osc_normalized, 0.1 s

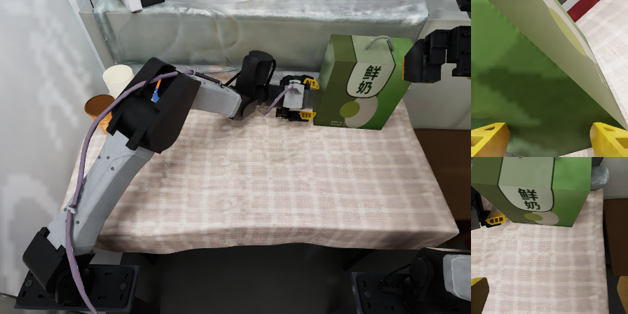R 280 -308 277, 59 4 -80, 3 -100 -3, 93. L 450 -174 53, 10 -97 -21, -74 7 -67, 58. Camera -90 6 560, 57 3 -82, 3 -100 -1

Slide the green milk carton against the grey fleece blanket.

[0.000, 0.000, 0.000, 0.000, 0.000, 0.000, -1.00, -0.002, -0.025, 0.002, 0.000, 0.000, 0.000, -0.26]
